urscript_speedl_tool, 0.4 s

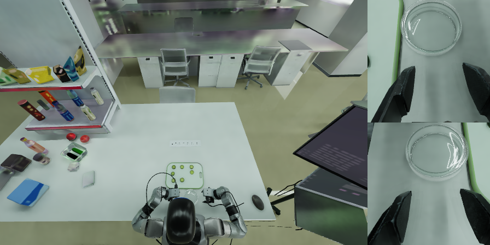R 110 1078 226, -71 71 -1, 0 2 100, 57. L -61 1077 226, 70 71 -2, -1 -2 -100, 57. Camera 1124, -2 76 64, 100 2 0

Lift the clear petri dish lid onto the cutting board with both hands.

speedl(in_tool([-0.001, 0.000, 0.000, 0.00, 0.00, 0.00]), a=5) # right
rq_move(80) # right
speedl(in_tool([-0.001, -0.001, -0.001, 0.00, 0.00, 0.00]), a=5) # left
rq_move(83) # left
